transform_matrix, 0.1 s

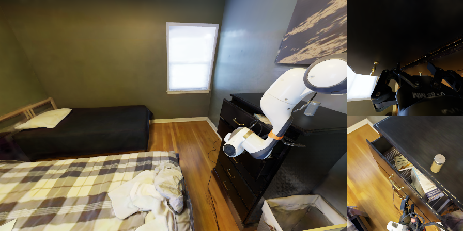R 572 -35 -231, 56 -76 -33, -55 -4 -84, 88. Camera -54 572 333, 88 -10 -46, -11 -99 0
matrix: -0.624 -0.547 0.558 0.572 -0.649 -0.036 -0.760 -0.035 0.435 -0.837 -0.332 -0.231; gripper: 0.088

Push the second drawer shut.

matrix: -0.627 -0.547 0.554 0.570 -0.655 -0.014 -0.755 -0.092 0.421 -0.837 -0.350 -0.233
